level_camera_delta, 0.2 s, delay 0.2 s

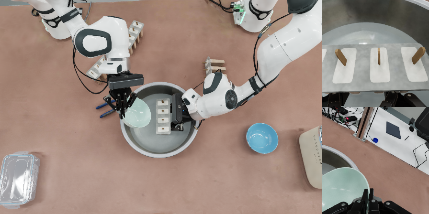R -172 822 248, -1 63 -78, -85 -41 -32, 7. L 0 1006 282, -66 75 1, 1 -1 100, 61. Camera 1042, -3 95 32, 100 3 0

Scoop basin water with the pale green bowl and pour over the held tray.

R498498502500500500493 L502509489500499501460
